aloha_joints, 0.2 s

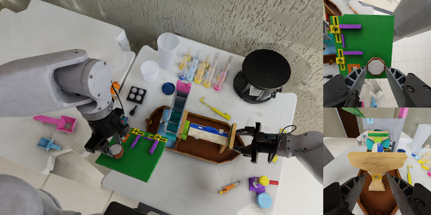R joints -23 -45 -33 -56 67 -39 57, 381 -156 106, -5 87 -50, 100 6 0, 45. L joints 9 -10 3 -131 -22 45 -81, 185 187 272, -33 -24 -91, -94 9 32, 40. Camera 100 12 897, 37 13 -92, 34 -94 0
[0.151, -0.171, 0.052, -2.278, -0.377, 0.780, -1.422, 0.48, -0.407, -0.791, -0.572, -0.971, 1.166, -0.683, 0.987, 0.54]

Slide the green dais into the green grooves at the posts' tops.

[0.166, -0.263, 0.043, -2.300, -0.430, 0.865, -1.360, 0.00, -0.407, -0.791, -0.572, -0.971, 1.166, -0.683, 0.987, 0.53]
